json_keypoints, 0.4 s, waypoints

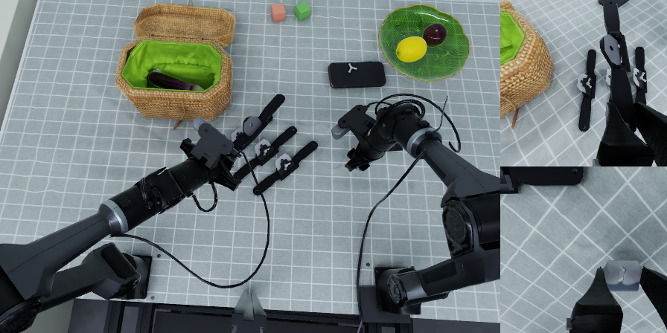R 295 -228 45, 1 0 -100, 68 -73 1, 44. L 252 91 141, 56 -42 -72, -60 -80 0, 24. Camera -4 32 878, 30 1 -95, 5 -100 0
{"right": {"points": [293.7, -228.3, 165.4, 273.3, -204.7, 45.2, 317.0, -251.4, 45.6]}, "left": {"points": [185.6, 141.3, 226.9, 239.3, 73.8, 140.7, 265.4, 108.7, 140.6]}}

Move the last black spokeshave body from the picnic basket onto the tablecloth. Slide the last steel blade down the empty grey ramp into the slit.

{"right": {"points": [220.7, -209.1, 174.5, 240.9, -172.7, 58.1, 279.4, -217.1, 66.0]}, "left": {"points": [149.1, 65.0, 172.0, 184.5, -11.9, 86.4, 200.5, 1.3, 83.7]}}
